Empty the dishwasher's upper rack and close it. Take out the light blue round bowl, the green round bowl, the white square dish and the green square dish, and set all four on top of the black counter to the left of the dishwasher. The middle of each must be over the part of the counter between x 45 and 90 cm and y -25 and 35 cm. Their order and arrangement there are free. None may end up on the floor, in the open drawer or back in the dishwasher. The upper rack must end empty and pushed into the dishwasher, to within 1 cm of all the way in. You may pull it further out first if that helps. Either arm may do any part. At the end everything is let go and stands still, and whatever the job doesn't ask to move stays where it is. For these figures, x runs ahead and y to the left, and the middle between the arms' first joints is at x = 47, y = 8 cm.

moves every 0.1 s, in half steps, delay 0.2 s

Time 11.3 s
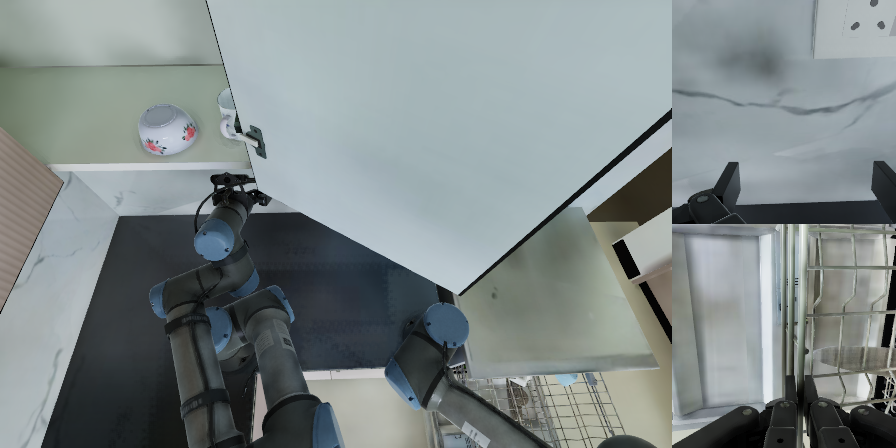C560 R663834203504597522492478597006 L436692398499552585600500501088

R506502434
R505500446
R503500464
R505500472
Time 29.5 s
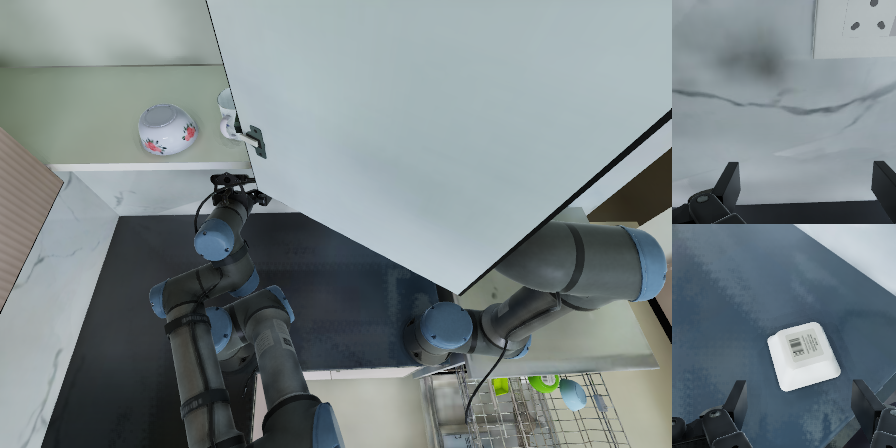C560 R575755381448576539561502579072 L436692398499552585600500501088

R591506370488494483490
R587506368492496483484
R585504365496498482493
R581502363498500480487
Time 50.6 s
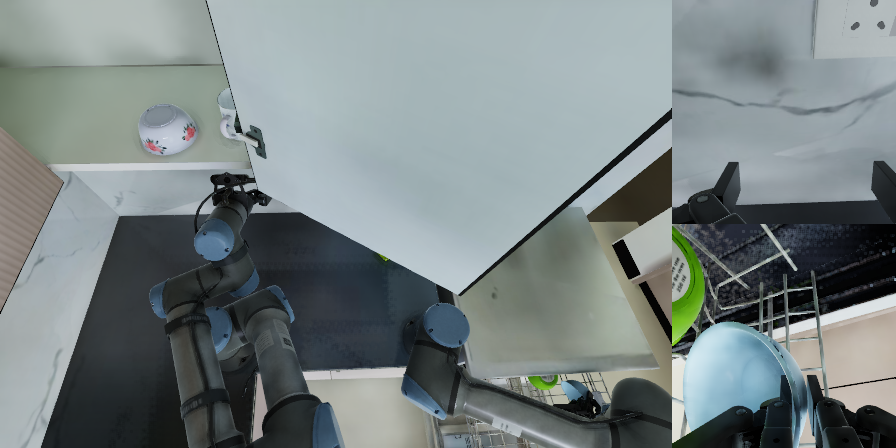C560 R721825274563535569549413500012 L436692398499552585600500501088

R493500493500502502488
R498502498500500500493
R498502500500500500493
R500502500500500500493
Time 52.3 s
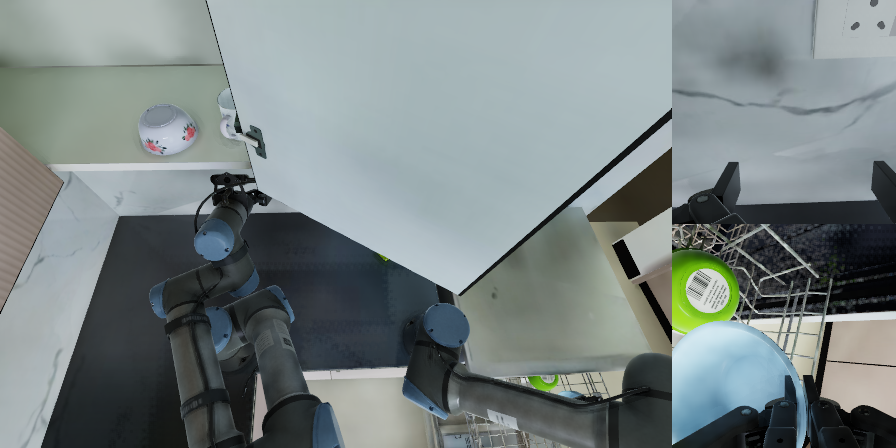C560 R702798267553573543565432534007 L436692398499552585600500501088

R411372510447500531493
R409378530453500532493
R408382539457500530493
R406394561463498529493
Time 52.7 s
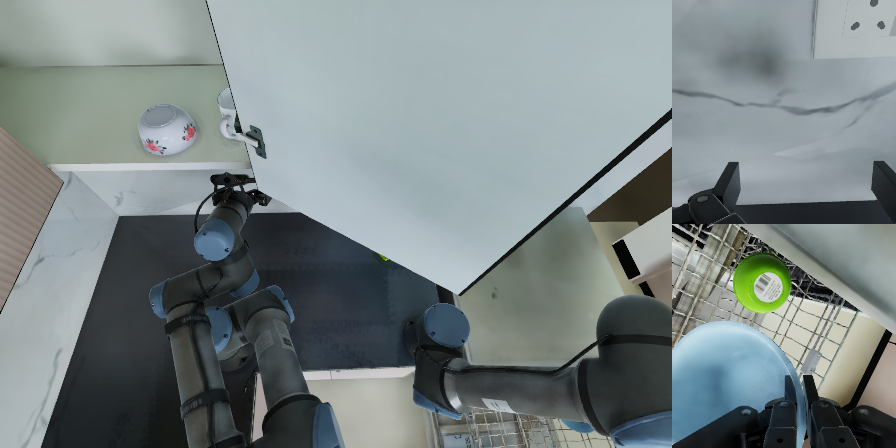C560 R688777268538591517575458551007 L436692398499552585600500501088

R405402571465496527493
R405416591471494525493
R406426600476494524493
R405444612482494520493
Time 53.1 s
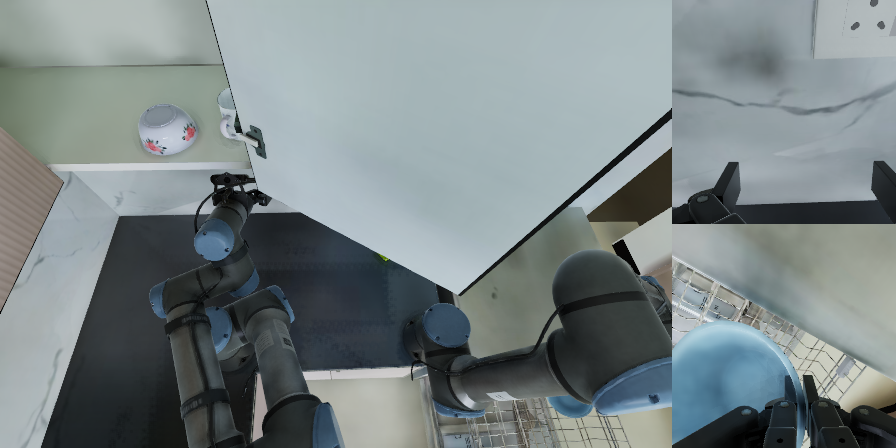C560 R668756281518598493579490560007 L436692398499552585600500501088

R407456616484496519493
R404470620490496517493
R404478622492498517493
R398492621497500516493
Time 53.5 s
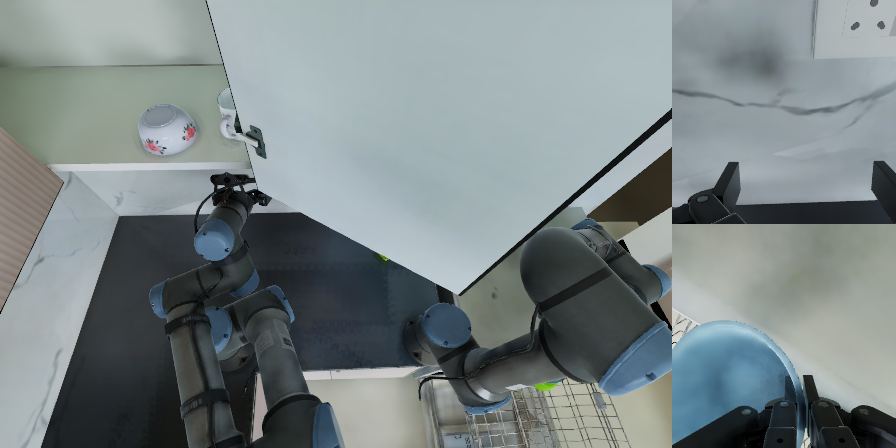C560 R651748303506598483578506562007 L436692398499552585600500501088

R394498621498502516493
R389506614502502516493
R385508610502504516493
R378514601503504514493
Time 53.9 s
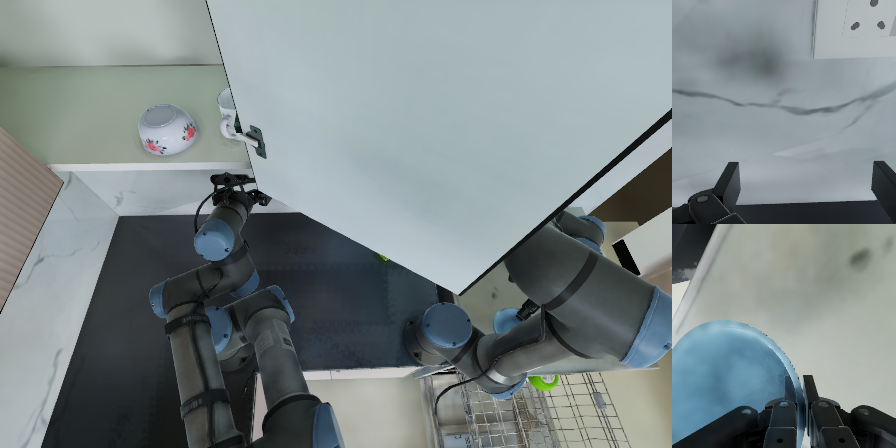C560 R632747325496598482577515562007 L436692398499552585600500501088

R374516597503504514493
R369520588504502516493
R366520582504500518493
R359522569504496518493
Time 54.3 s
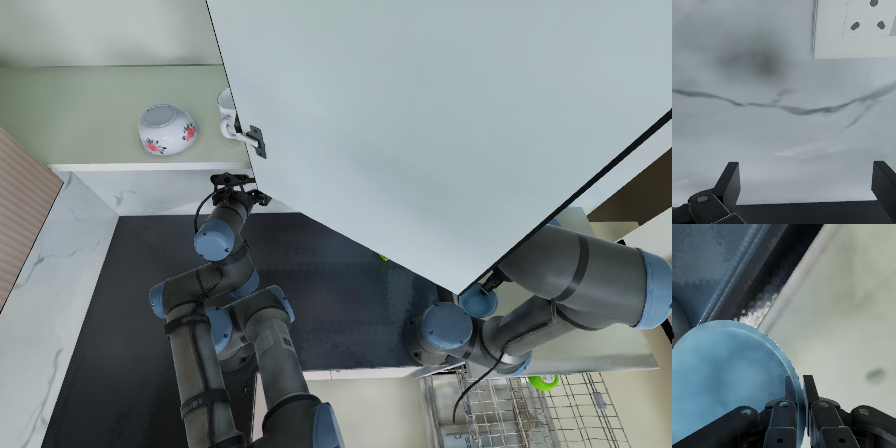C560 R609750343486598484577521561007 L436692398499552585600500501088

R355522563502494518493
R353526548502488518493
R350526540502484516493
R347528522504480516493
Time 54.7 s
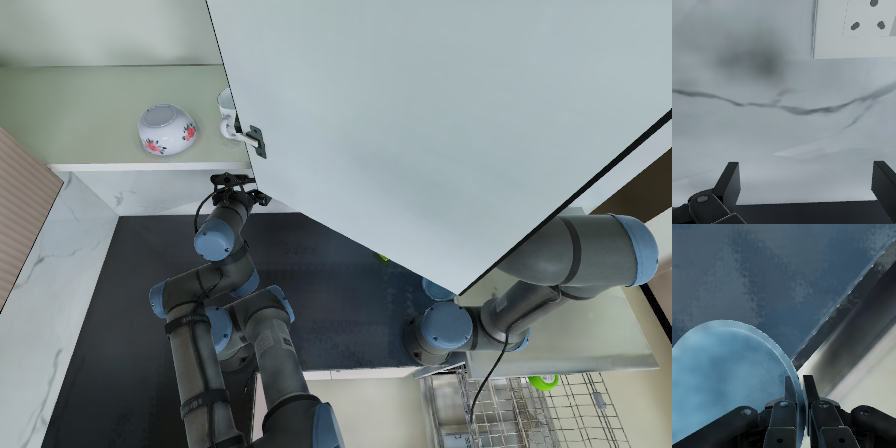C560 R582754355475596486571529564007 L436692398499552585600500501088

R346530512504478516493
R363534499507480515493
R380536497507482513493
R420534494505488509493
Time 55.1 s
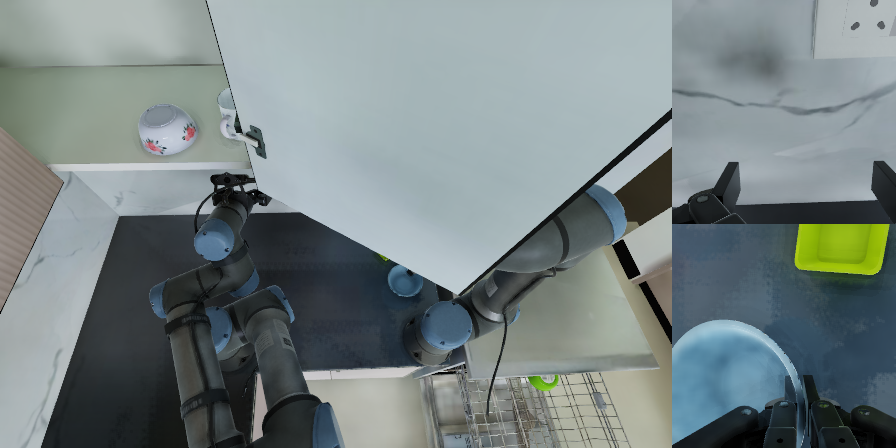C560 R555760358467593485559533574007 L436692398499552585600500501088

R446530495501490506493
R478522496
R490516499
R500508500
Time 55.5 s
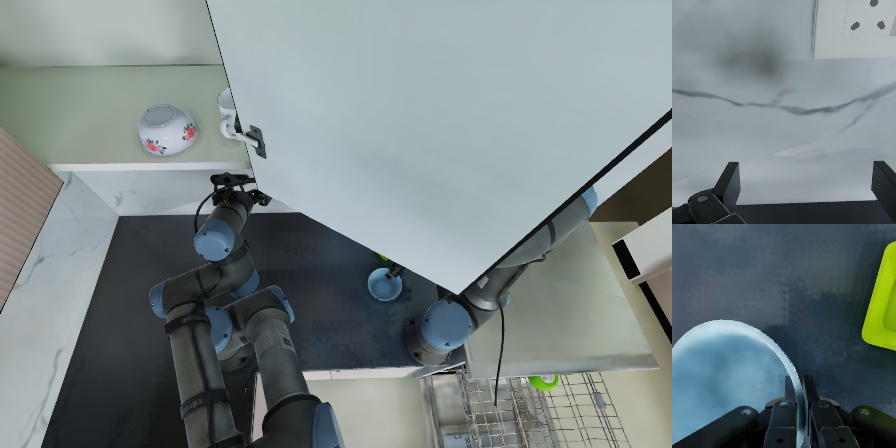C560 R543765357464592484552534578007 L436692398499552585600500501088

hold
hold
hold
hold
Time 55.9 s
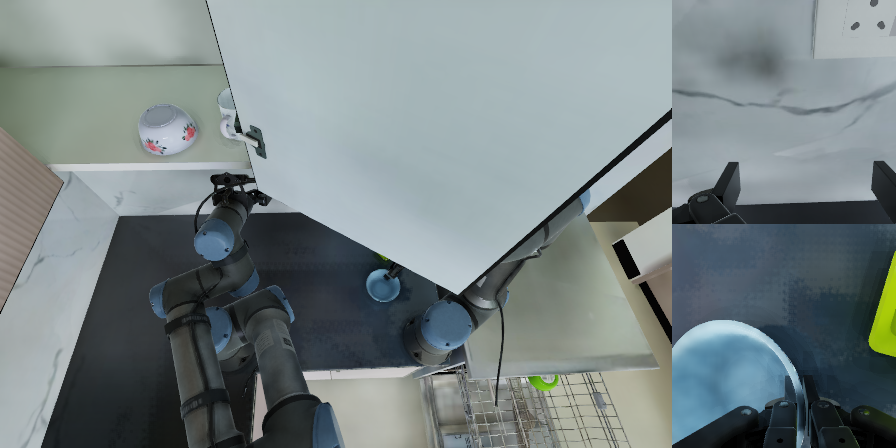C560 R543766357464592484552534578007 L436692398499552585600500501088

R500500500500502500539
R500500500500502500539
R500500500500500500539
R500500500502498500527
R500500500500500500514
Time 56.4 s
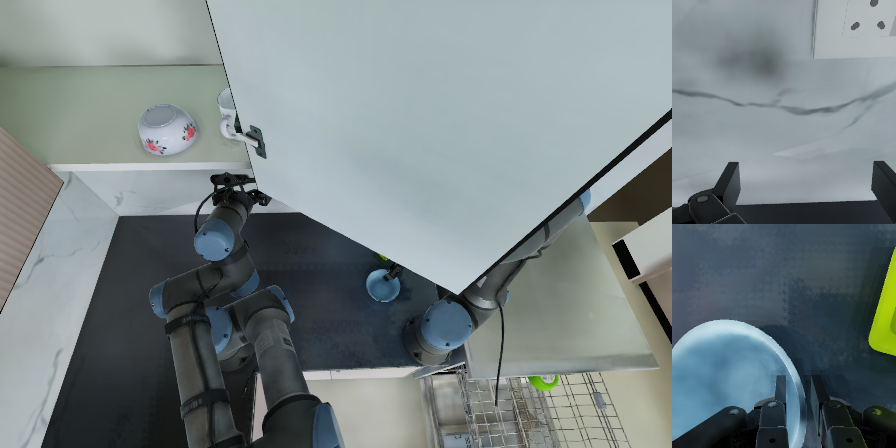C560 R543766357464592485553534578031 L436692398499552585600500501088

hold
hold
hold
hold
